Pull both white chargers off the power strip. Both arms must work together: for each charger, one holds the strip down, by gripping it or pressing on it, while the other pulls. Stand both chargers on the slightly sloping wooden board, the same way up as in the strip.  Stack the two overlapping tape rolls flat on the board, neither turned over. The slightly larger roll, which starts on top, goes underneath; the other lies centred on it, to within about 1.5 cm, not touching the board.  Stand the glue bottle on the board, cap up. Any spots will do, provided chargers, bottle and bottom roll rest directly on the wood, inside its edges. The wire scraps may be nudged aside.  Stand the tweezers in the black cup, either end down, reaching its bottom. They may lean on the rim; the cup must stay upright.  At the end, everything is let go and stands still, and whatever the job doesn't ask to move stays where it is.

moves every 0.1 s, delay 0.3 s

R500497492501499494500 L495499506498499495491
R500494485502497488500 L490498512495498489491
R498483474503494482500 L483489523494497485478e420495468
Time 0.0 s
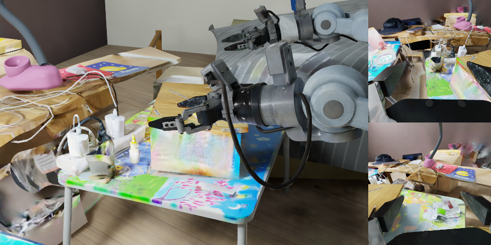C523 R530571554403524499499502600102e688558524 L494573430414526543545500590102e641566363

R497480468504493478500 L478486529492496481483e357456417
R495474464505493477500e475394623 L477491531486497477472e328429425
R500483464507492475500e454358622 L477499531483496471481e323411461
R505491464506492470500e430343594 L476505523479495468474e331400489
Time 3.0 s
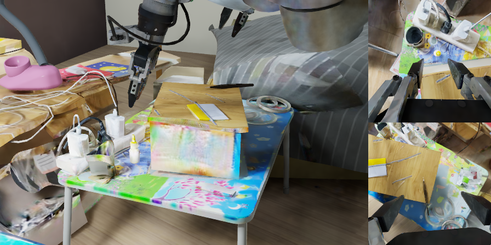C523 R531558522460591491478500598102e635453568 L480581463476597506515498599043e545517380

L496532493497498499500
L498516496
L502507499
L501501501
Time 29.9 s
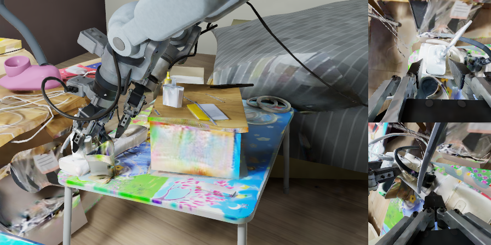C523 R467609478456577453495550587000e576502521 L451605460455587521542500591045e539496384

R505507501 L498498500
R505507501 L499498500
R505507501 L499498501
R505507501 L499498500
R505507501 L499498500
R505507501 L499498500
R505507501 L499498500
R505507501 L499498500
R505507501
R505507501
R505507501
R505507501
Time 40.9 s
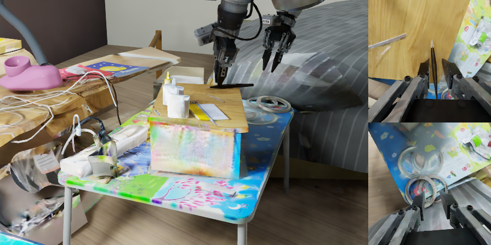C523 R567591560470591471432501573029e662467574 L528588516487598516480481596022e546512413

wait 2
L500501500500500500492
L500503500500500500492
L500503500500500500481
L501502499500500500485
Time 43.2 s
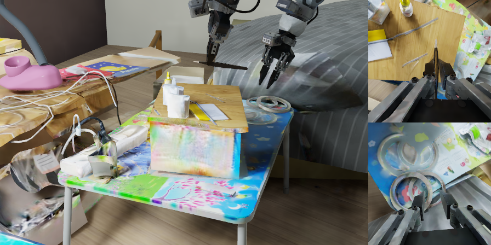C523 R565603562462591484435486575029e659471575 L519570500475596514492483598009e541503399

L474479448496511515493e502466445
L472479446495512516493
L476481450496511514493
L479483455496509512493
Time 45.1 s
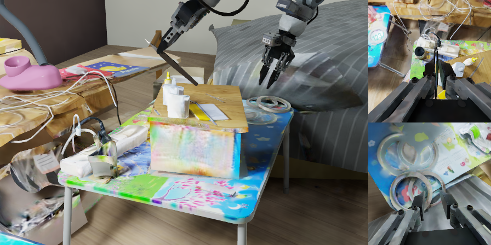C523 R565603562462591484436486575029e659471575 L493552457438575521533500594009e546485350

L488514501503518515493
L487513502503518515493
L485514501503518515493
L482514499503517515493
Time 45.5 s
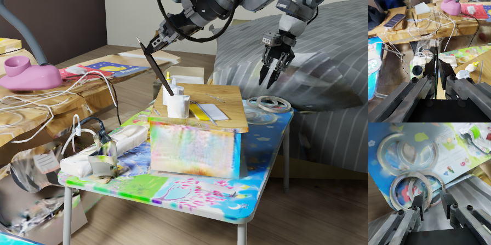C523 R565603562462591484436486575029e659471575 L486553460431558543556506583009e552488341

L481514499503517515493
L481514499503517516493e504516497
L480513498503517516493e501518502
L480516497502515514493
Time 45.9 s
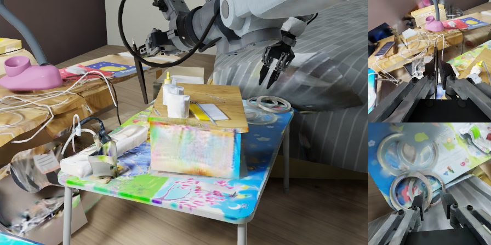C523 R565603562462591484436486575029e659471575 L481556463434538565574517565009e556491335

L480515497502514514493
L486529496501508508493
L487543490
L493546490
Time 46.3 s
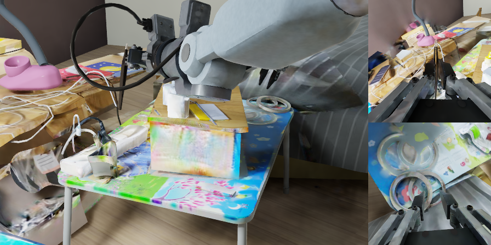C523 R565603562462591484436486575029e659471575 L475559465447521582583532546009e556497336

L493542489e501526509
L492539488e504527508
L491536487
L492530489
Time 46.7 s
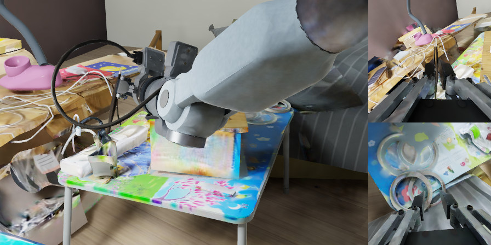C523 R565603562462591484436486575029e659471575 L472573462450518585583536542009e554504341

L493527490
L495519493
L497514496e506516502
L498507498e506512499
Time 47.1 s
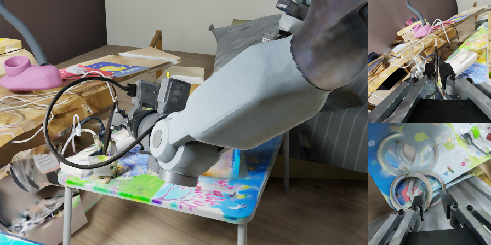C523 R565603562462591484436486575029e659471575 L469585458450518584583536542009e555512344

L499502499
hold
hold
hold
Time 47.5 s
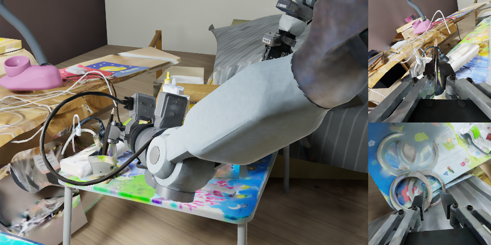C523 R565603562462591484436486575029e659471575 L468590456449518584583536542009e556516345

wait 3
L500501500500500500531
L500500500500500500531
L500500501500500500525
L500500501500500500508
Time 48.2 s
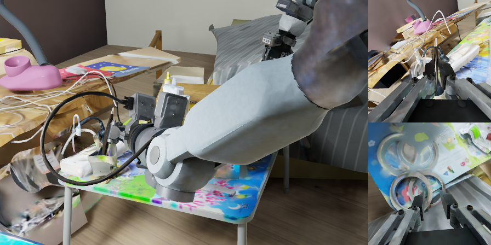C523 R565603562462591484436486575029e659471575 L468590456449518584583536542011e556517345

hold
hold
hold
hold
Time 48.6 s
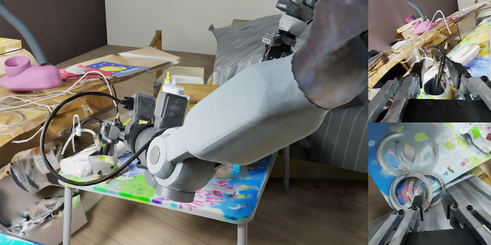C523 R565603562462591484436486575029e659471575 L468590456449518584583536542038e556516345

R500510500501500501500 L508495487
R499519500502500502500 L516490473
R502522499 L519480463500497491500
R502520499 L521472466500495482500e527470453
R501514500 L521462476501496479500e528469457
R500510500 L519461480501496478500
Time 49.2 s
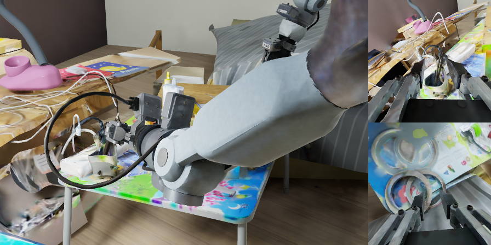C523 R565608562460591486436483575029e656472575 L471588449449520583584534543038e560513338

R499505499 L513468486501496484500
R499502499 L509475491501497490500
L508487496500499493500
L503490496500500496500
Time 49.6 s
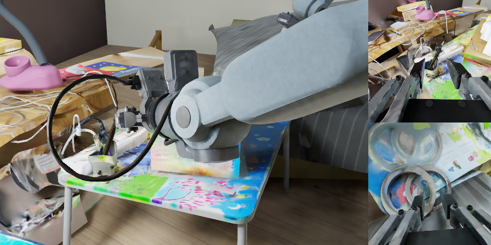C523 R565613562460591486436483575029e652473576 L478577437451536579586508550038e569502323

L500494498
L499497498
L499498499
L499498499
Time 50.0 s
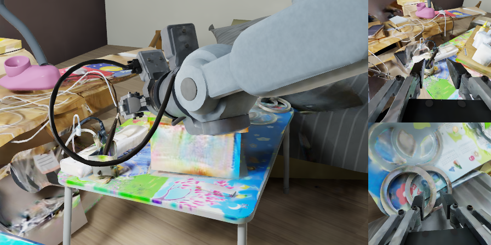C523 R565613562460591486436483575029e652473576 L481572435453541578586500551038e572498320

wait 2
R500500500500500500471
R500500500500500500471
R500500500500500500480
R500500500500500500490
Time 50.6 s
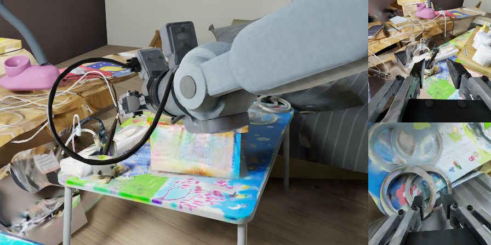C523 R565613562460591486436483575025e652473576 L481572435453541578586500551038e573497319

R500500500500500500491
R500500500500500500490
R500484500
R500469500
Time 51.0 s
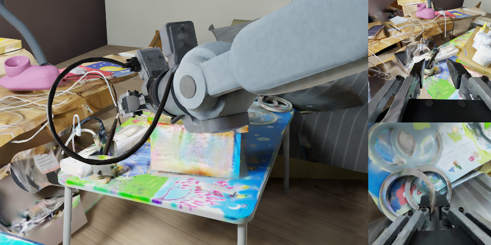C523 R565613562460591486436483575010e653473576 L481572435453541578586500551038e573497319

R497447500
R496434499
R490431495e557525494
R485435491499500503490e541531494
R469459475497500502491
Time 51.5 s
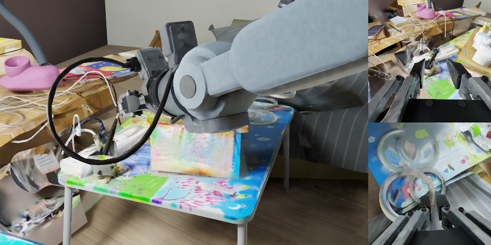C523 R567600562462592486435485575010e663472575 L481572435453541578586500551038e573497319

R455482462496499500490
R456502456497497496490
R457510454496498495490
R454509453496499496490
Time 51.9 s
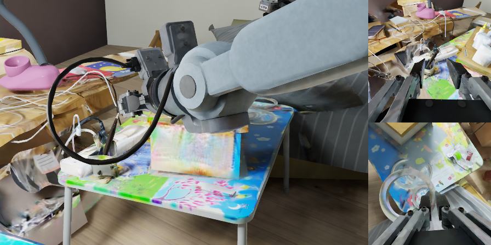C523 R558579556460590483437486576010e670473574 L481572435453541578586500551038e573497319

R452508453496499496490
R455507457496499497490
R457506461496499498490
R468505472497500498490
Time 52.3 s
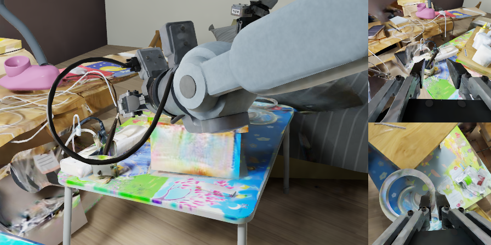C523 R539581536466591477435495576010e639461571 L481572435453541578586500551038e573497319

R477504480498500498490
R489502492
R496501498
hold
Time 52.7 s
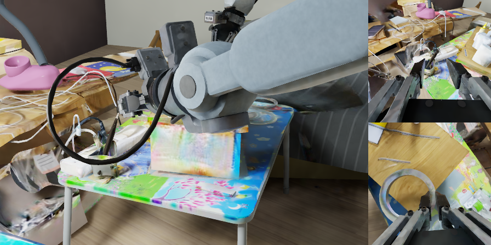C523 R524583522469591472434501575010e620462565 L481572435453541578586500551038e573497319

hold
hold
hold
R498505499506500496490
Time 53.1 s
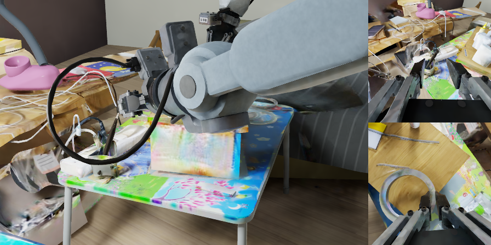C523 R522583521469591471434501575010e616463564 L481572435453541578586500551038e573497319

R496510498512500493490
R495511495508499496490
R497512498e482492485
R497509497e484489485
R494502495
R494498496
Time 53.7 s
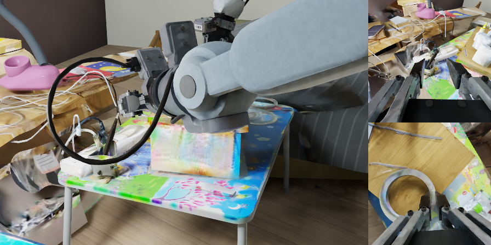C523 R521587519475595480434498575010e609461559 L481572435453541578586500551038e573497319

R496498496
R496499495e490490488
R495499494e488488485
R496499498
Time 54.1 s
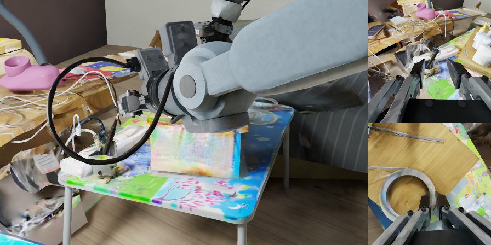C523 R520588517475595481434498575011e604458554 L481572435453541578586500551038e573497319

R498500503496500503490
R501502504490500506490
R504504507492501505490
R505505504497501501490
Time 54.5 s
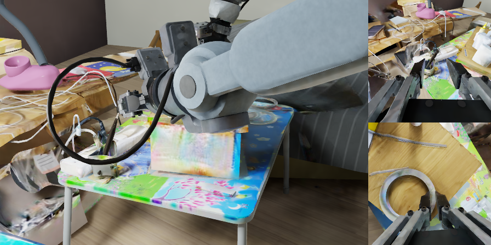C523 R518588514474594479434499575010e602456552 L481572435453541578586500551038e573497319

hold
hold
hold
R500500500500499500518
